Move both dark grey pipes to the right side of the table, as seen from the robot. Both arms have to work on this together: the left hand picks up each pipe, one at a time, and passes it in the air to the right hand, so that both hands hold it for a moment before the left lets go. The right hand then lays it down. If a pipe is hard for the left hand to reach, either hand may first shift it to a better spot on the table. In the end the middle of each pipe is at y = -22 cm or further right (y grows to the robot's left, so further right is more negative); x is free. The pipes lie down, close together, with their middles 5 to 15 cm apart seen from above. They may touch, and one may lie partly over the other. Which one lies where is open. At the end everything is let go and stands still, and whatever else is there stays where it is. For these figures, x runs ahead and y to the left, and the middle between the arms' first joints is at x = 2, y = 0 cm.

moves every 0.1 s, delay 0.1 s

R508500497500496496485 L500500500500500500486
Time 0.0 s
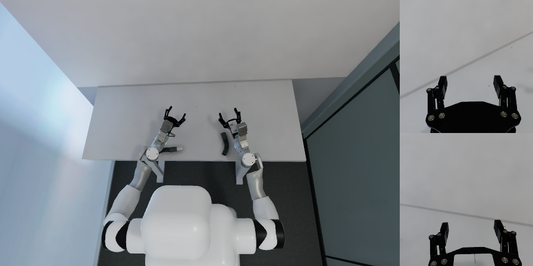C567 R532752385469493595595493530073e573761244 L470761393545498589587522457073e408761260

R516500494501492492485 L500500500500500500486
R526499493502490489490 L500500500500500500491
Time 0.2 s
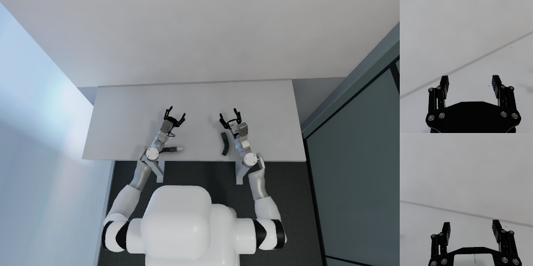C567 R534752384465494593593490535064e576760244 L470761393545498589587522457064e408761260

R527500492501488488500
R528501492501488487500 L510503493496500501500
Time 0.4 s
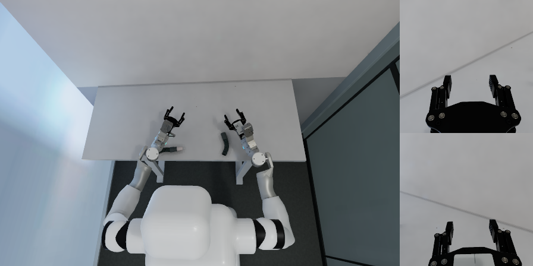C567 R538752382456497590589483543058e583756244 L470761393545498589587522457059e408761260

R526500492502488486500 L520506486492500502500
R522500493502489487500 L529507480490500502500
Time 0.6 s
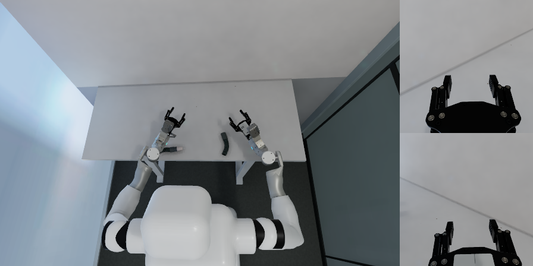C567 R543752379448501585582474551058e590752244 L472763391544503590587521456059e408762259

R519499494501490489500 L531507478490500502500
R514499496501493492500 L525504483493501501500
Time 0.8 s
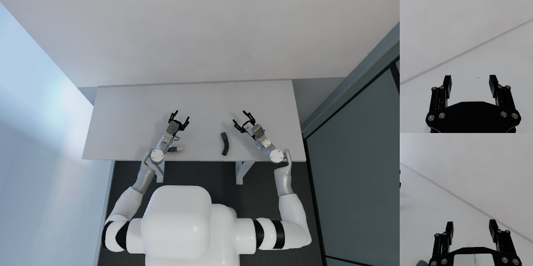C567 R547752377441505580575467557058e595748245 L477765387544511589587520455059e409762258

R513499496501493492500 L524504483492500501500
R512500493501490490500 L527507481490499503500
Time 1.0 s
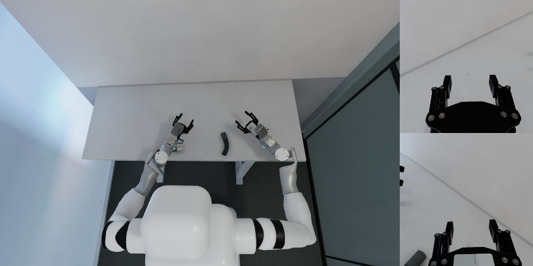C567 R549752376437508577570462561058e598745246 L482766384544516589587519454059e411763257

R512498496501493492500 L526504483493501501500
R511498496501493492500 L525503483493501501500
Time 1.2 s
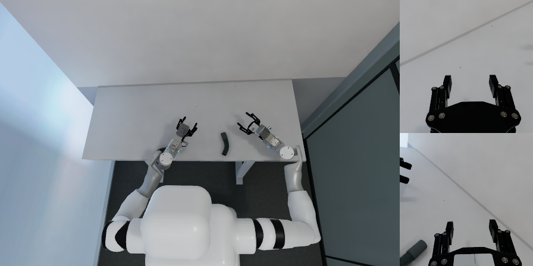C567 R551752375432513572562458566058e601743247 L487767380543523587587517453059e414764257

R509499493501490490500 L526507481491500502500
R508499496501492492500 L526503483493500501500
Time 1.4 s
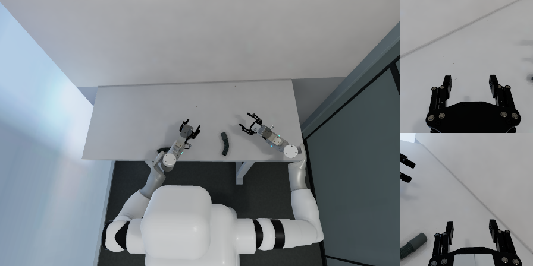C567 R552752373429517568555454569058e603740249 L491769376542529586586516452059e416765257

R507500496501492492500 L525504484492500501500
R506501493501490490500 L528506481491500502500
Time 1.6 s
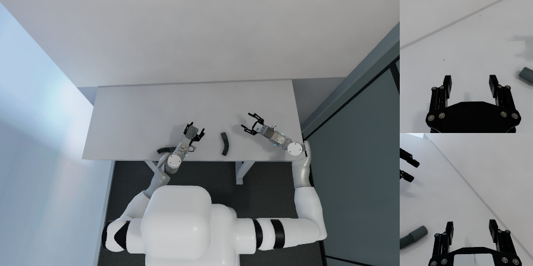C567 R554752372426520564548451572058e605738251 L496770373542535584586515451059e420766257

R506499496501493492500 L525503484493500501500
R504499496501493492500 L525503484493500501500
